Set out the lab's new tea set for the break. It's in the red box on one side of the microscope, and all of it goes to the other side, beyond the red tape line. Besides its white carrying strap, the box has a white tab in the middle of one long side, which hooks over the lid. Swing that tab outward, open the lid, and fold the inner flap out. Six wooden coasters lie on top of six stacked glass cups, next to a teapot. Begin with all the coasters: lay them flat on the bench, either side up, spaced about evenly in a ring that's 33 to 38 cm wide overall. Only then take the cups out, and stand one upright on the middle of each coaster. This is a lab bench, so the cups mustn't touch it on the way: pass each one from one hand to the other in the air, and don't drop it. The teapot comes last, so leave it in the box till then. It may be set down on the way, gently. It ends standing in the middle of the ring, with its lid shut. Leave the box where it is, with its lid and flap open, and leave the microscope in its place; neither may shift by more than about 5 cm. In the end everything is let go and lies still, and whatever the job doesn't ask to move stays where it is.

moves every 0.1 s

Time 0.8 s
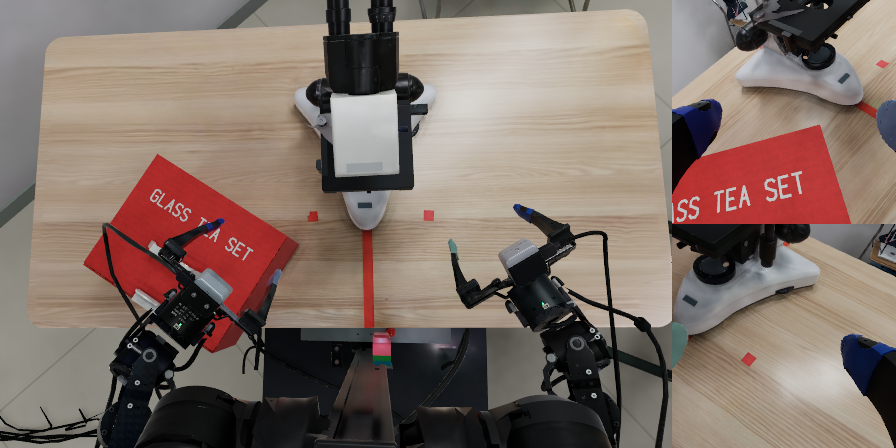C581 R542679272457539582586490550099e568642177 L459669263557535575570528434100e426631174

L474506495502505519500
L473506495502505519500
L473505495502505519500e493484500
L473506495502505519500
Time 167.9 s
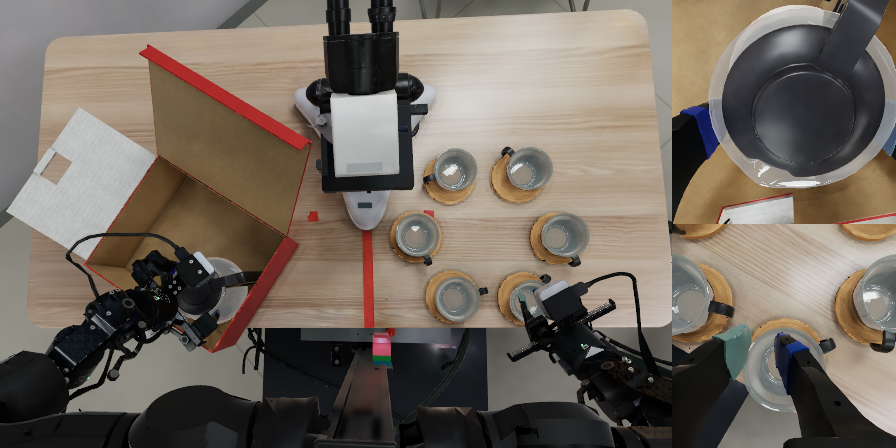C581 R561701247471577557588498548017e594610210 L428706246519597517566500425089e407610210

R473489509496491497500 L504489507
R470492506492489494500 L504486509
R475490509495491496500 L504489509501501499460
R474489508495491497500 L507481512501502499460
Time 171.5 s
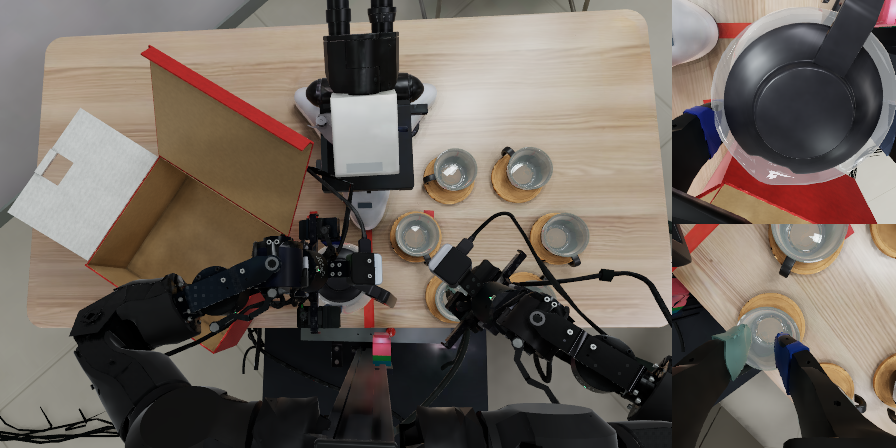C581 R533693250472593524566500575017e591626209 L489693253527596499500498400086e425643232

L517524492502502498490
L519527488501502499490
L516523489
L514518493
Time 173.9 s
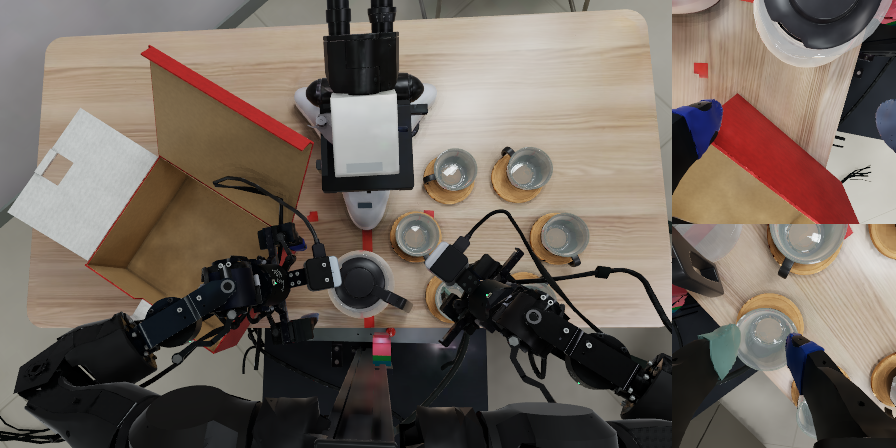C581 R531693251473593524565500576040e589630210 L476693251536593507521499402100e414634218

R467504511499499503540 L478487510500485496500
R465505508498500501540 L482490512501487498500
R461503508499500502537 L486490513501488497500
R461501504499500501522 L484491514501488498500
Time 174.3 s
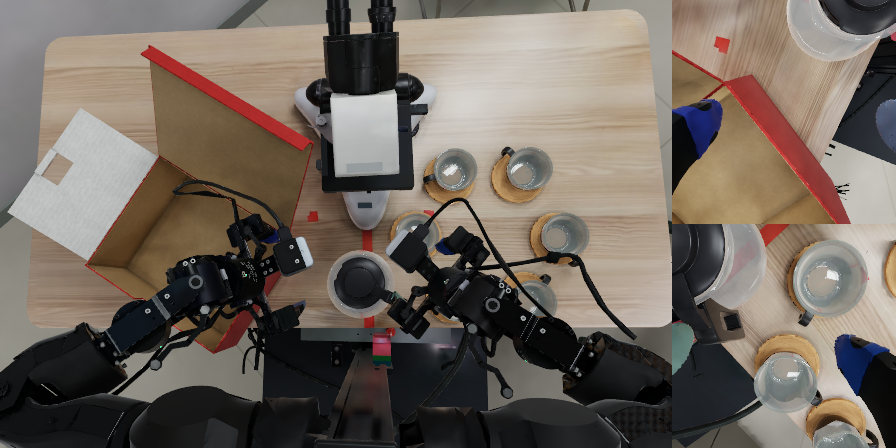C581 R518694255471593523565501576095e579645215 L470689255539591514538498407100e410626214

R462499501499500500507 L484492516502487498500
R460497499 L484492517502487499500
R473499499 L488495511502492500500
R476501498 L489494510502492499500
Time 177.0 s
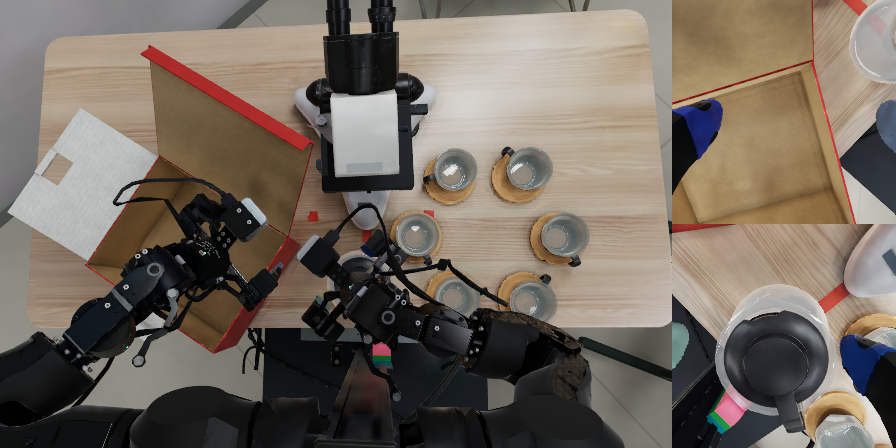C581 R490695254472593524566500575098e555658225 L459682266536588531565500424100e408616211

R505514505
R507520504
R507523500
R511521494
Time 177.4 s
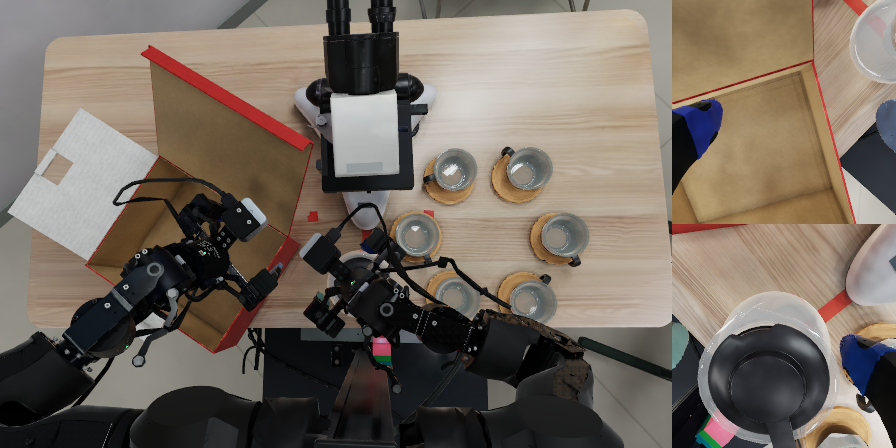C581 R490701255470592525566501575098e556659223 L459682266536588531565500424100e408616211

R514518490
R515515489
R514512489
R509507494
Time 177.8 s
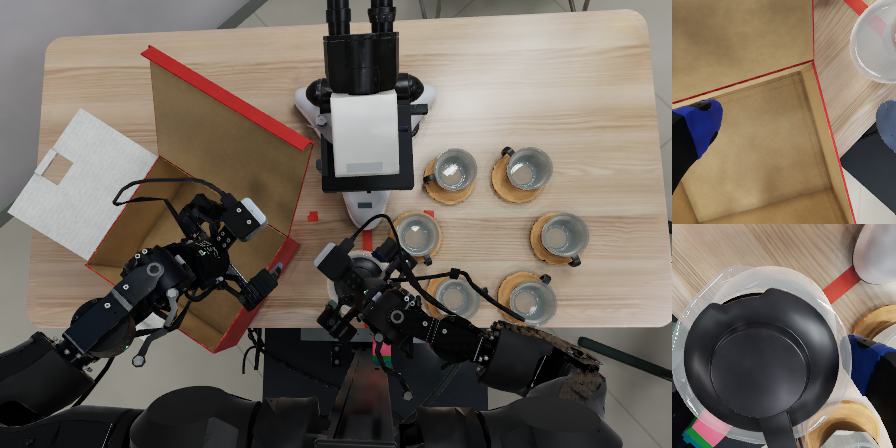C581 R494706252471593525566501575098e560658220 L459682266536588531565500424100e408616211

R505504497
R502501500501500500460
R502500499500500500460
R502501498500499499460
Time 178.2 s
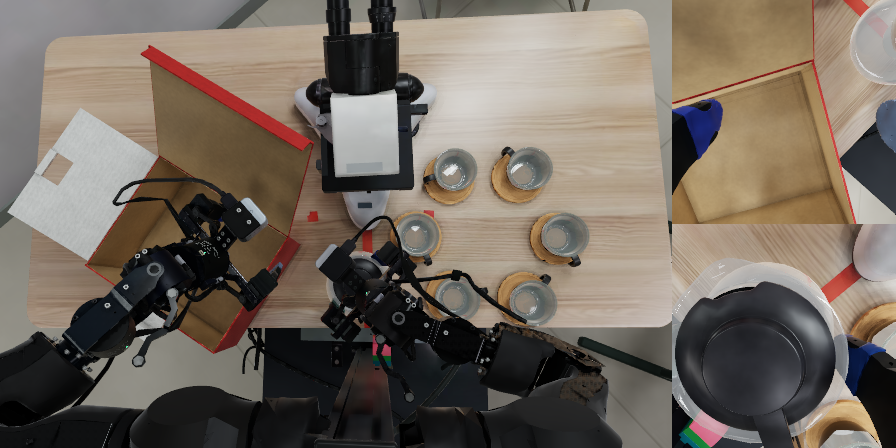C581 R495707252471592525566500575088e561658219 L459682266536588531565500424100e408616211

R502501498500499499460
R502501499500500499460
R503495499
R503490500499500500490
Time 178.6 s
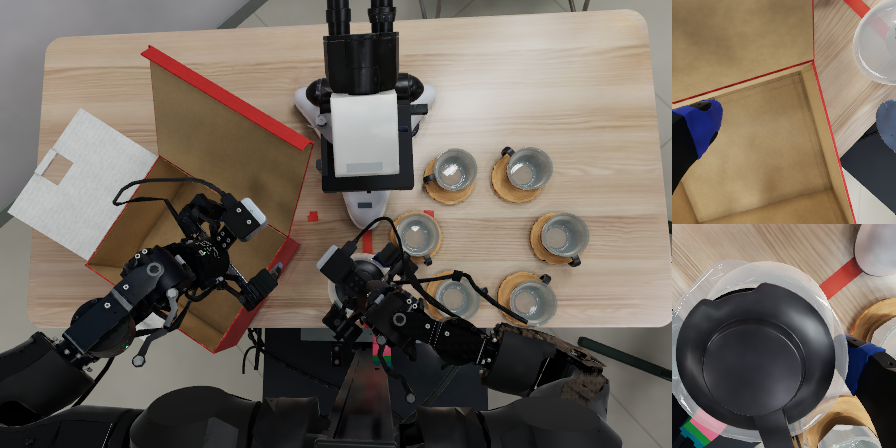C581 R496706250472593524566500575087e561658220 L459682266536588531565500424100e408616211

R502483504
R501478506500501502460
R509466515500502502460
R515456522500502502460
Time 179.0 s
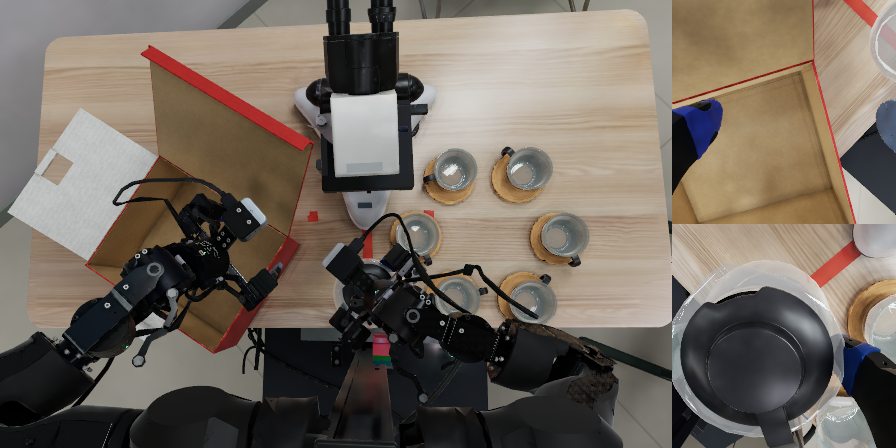C581 R499698250473595518566505575083e564656221 L459682266536588531565500424100e408616211

R524458529502502502460
R528464530503502503490
R534477526503503501490
R534486523503503500490
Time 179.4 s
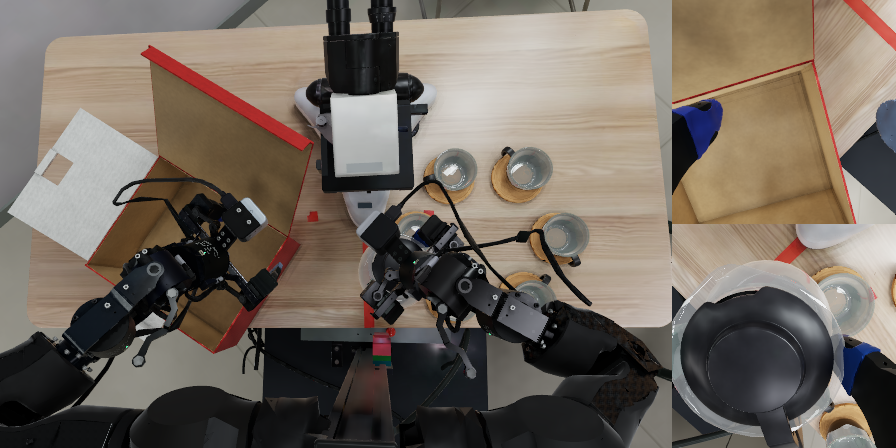C581 R512688259473595518568506573083e572650224 L459682266536588531565500424100e408616211

R533490520503503500490
R521492515503503501490
R523495512503503501490
R529496510502502501490
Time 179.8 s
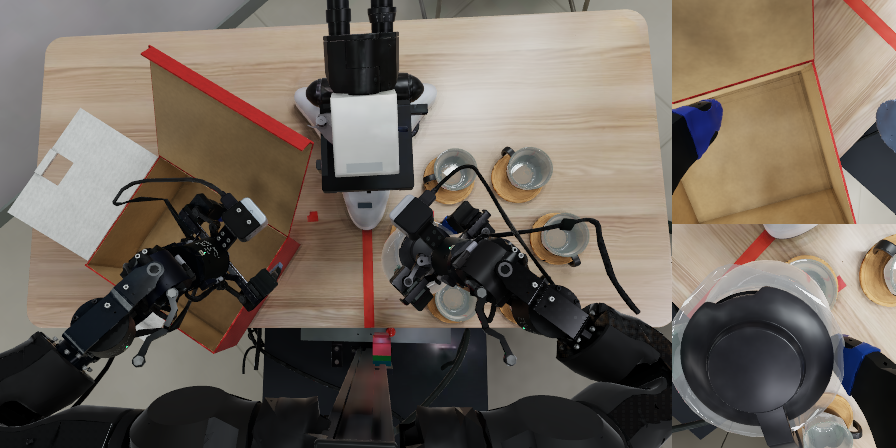C581 R522686263472594520570506572083e580643221 L459682266536588531565500424100e408616211

R539498512503503499490
R526497511503503500490
R525499510503503500490
R529502510503503501490
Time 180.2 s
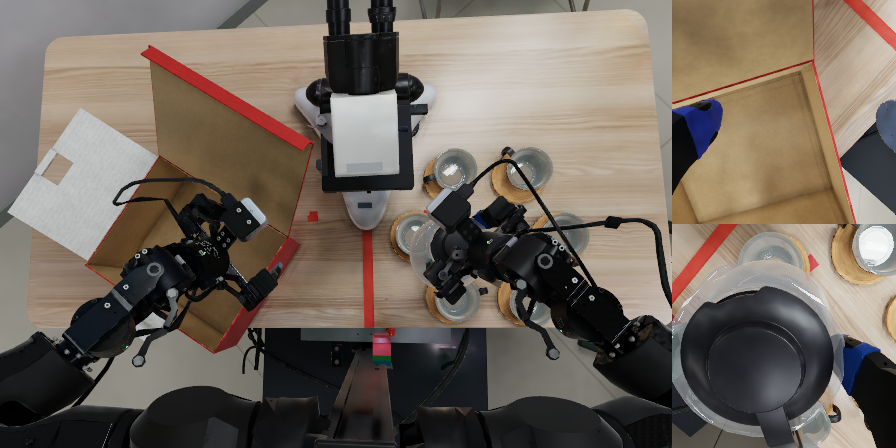C581 R533687265472594522571505570083e586636216 L459682266536588531565500424100e408616211

R538504511503504499490
R536511512502504498490
R530516512503504499490
R521513511503503500490
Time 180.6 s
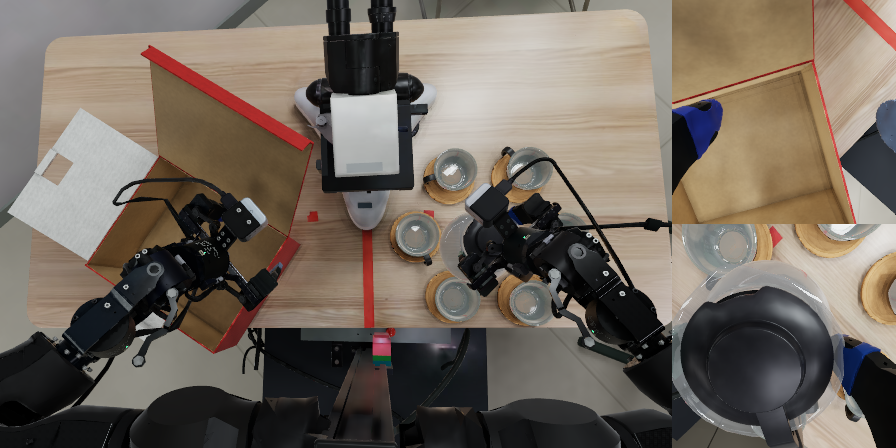C581 R546693268475594524575503566083e589630213 L459682266536588531565500424100e408616211

R519518510502503500490
R516524512503503501490
R515525509502503500490
R507520505
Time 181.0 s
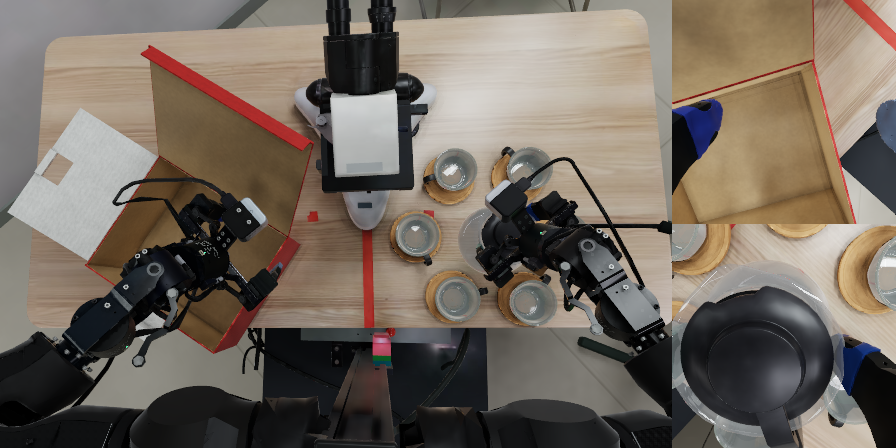C581 R554701271477594527577500564083e588632212 L459682266536588531565500424100e408616211

R502517505502501501490
R500515505
R499513506502502501490
R499508505501502501517
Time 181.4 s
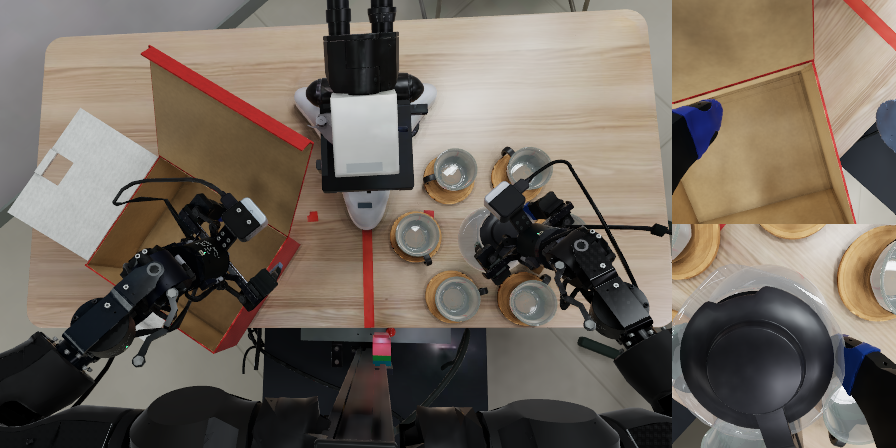C581 R554706273476592530577499563084e587635212 L459682266536588531565500424100e408616211

R499505501500501500517
R500505498499500500514
R499501501
R499501502
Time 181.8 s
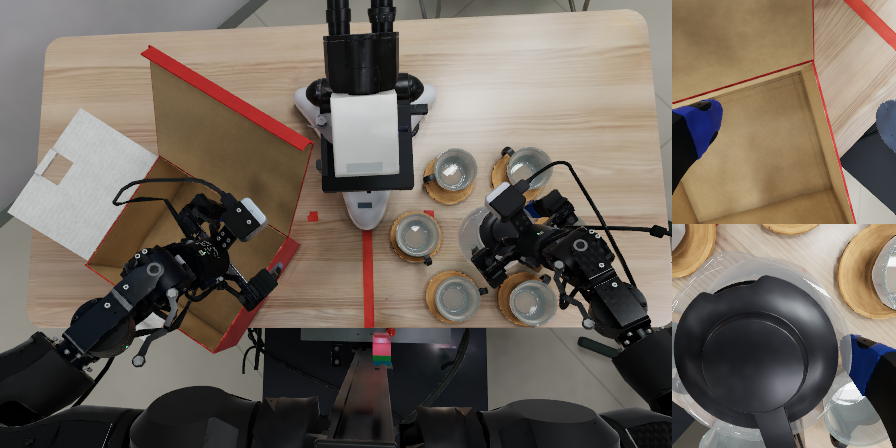C581 R555707273477593529578500563098e587635212 L459682266536588531565500424100e408616211

R497500502
R498500502
R505499494
R511498487
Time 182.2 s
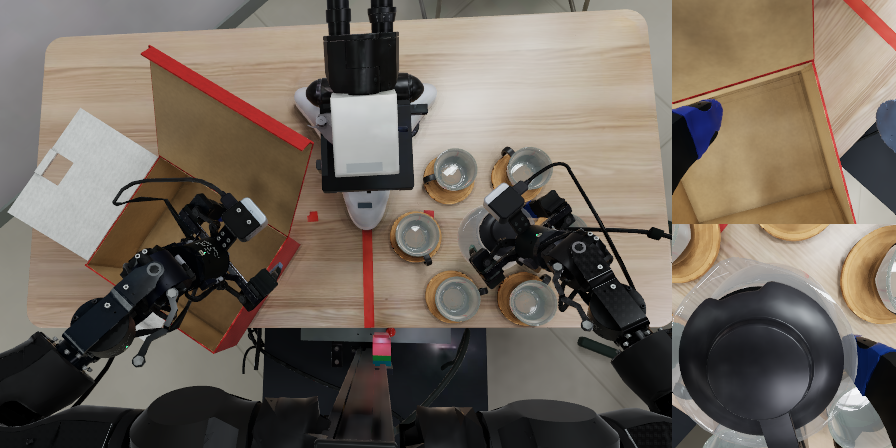C581 R554707272475592530578500563098e587635212 L459682266536588531565500424100e408616211

R515497481
R514494483
R511484487
R510476489
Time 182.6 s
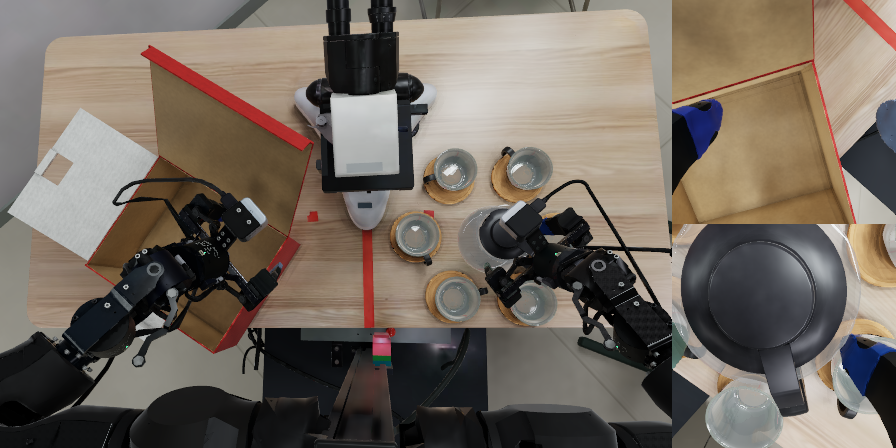C581 R559704265475593528578501563098e591624209 L459682266536588531565500424100e408616211

R510466490
R511461488
R510468490
R507478491
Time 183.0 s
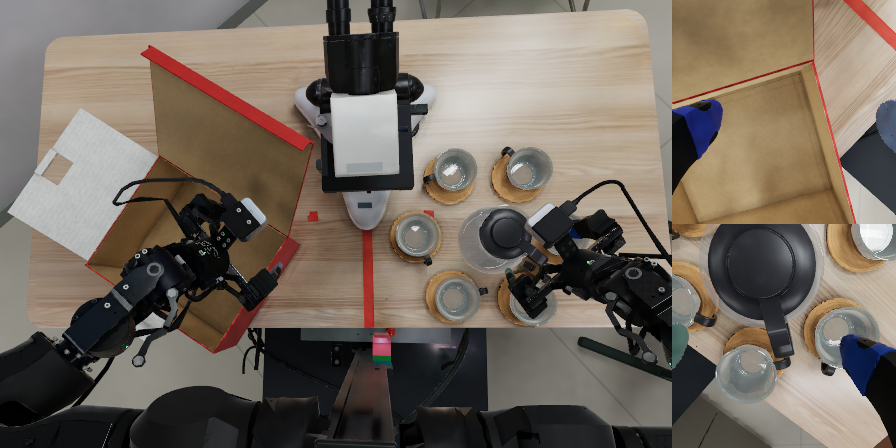C581 R563690262476592530578500563098e594604212 L459682266536588531565500424100e408616211

R503490494
R502498495
hold
hold
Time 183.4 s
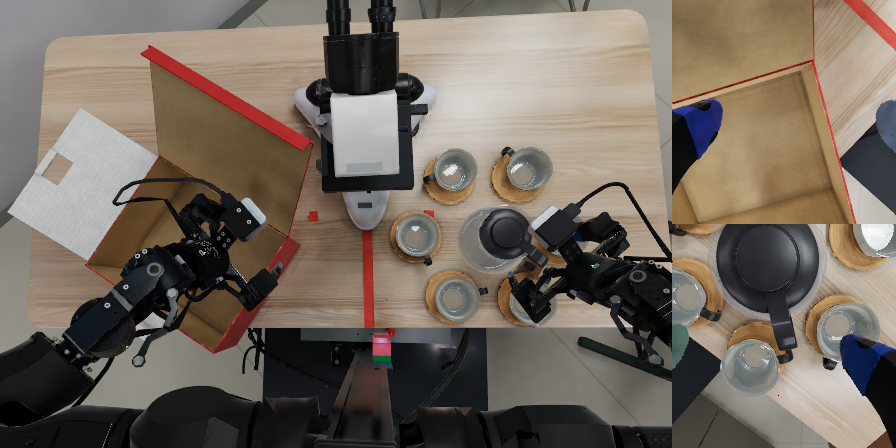C581 R564689261476592530577500563098e593600213 L459682266536588531565500424100e408616211

hold
hold
hold
hold
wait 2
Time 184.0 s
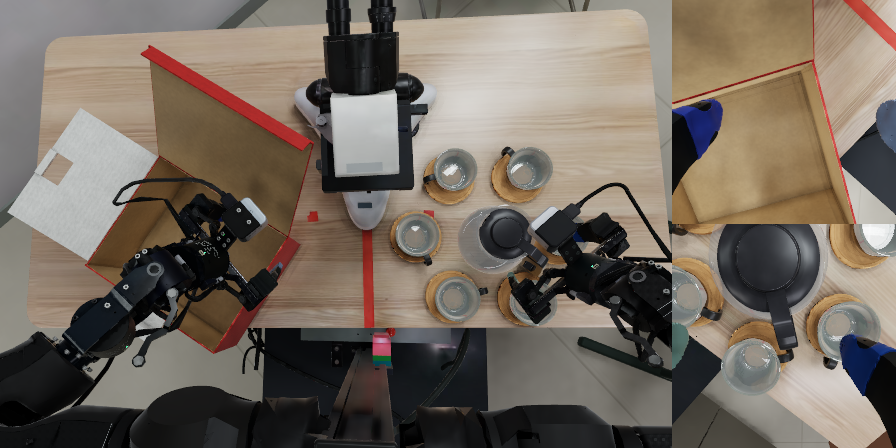C581 R564689261476592529577500563098e593600213 L459682266536588531565500424100e408616211

hold
hold
hold
hold
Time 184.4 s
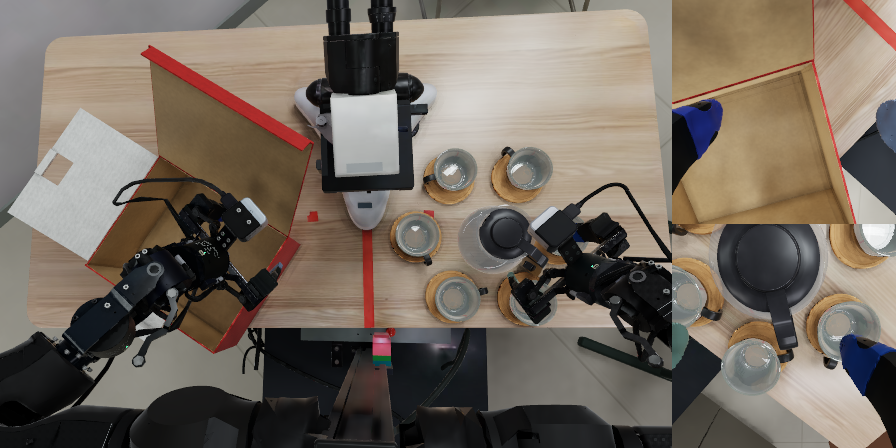C581 R564689261476592529577500563098e593600213 L459682266536588531565500424100e408616211

hold
hold
hold
hold
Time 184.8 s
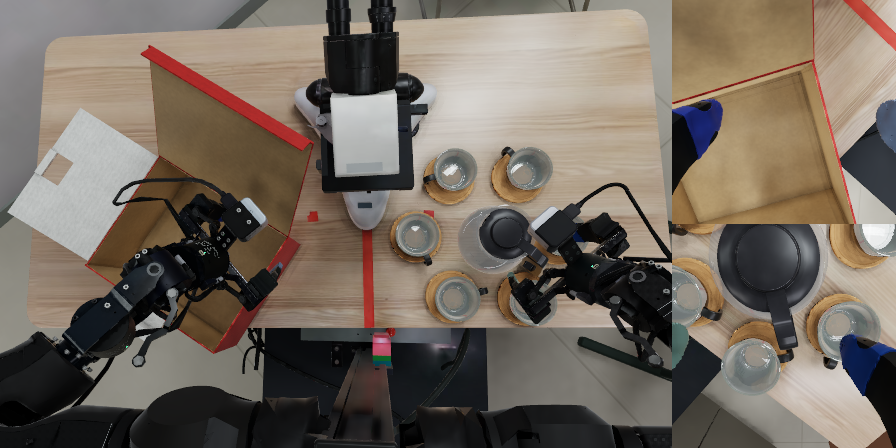C581 R564689261476592529577500563098e593600213 L459682266536588531565500424100e408616211

done
